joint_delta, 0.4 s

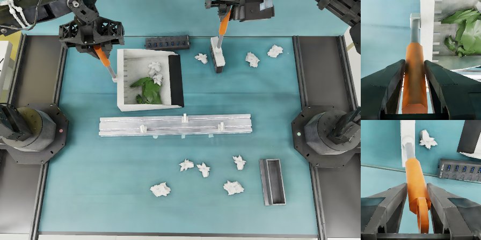R joints -41 14 -18 4 90 -143, 280 -127 246, 0 10 -100, -20 97 9, 19. L joints 37 -7 16 0 81 -57, 191 216 200, -1 1 -100, 8 -100 -1, 18. Camera -167 -14 786, 27 1 -96, 1 -100 -1

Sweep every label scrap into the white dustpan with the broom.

R564565409501525543481 L500500500500500500482
